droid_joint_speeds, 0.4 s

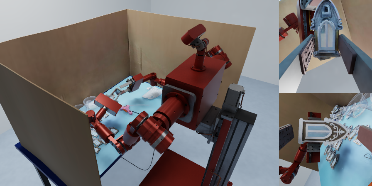R joints 133 -97 -73 -46 70 81 -32, 528 -44 162, 28 96 -7, 45 -20 -87, 94. L joints -116 -103 98 -65 -88 64 -65, 520 -5 173, 22 -97 12, 88 25 40, 34. Camera -256 804 924, 49 -67 -56, -81 -59 0

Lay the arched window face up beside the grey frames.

[-0.02, -0.03, -0.01, -0.02, -0.02, -0.02, 0.02, 0.00, 0.00, 0.00, 0.00, 0.00, 0.00, 0.00, 0.00, 0.76]
